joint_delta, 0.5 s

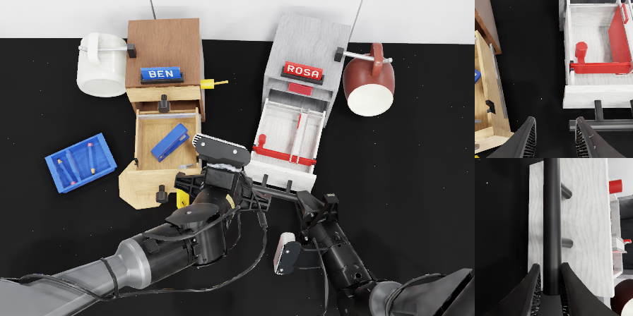R joints 42 99 -16 28 -57 -82, 302 -133 51, 86 30 -40, 46 -13 88, 13. L joints -59 100 -71 46 42 -71, 323 -9 127, 65 -18 -74, -27 -96 -1, 29. Camera 22 -14 884, 40 -1 -92, -2 -100 0

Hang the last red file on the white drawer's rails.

R500500500500500500487 L463405661556471406501
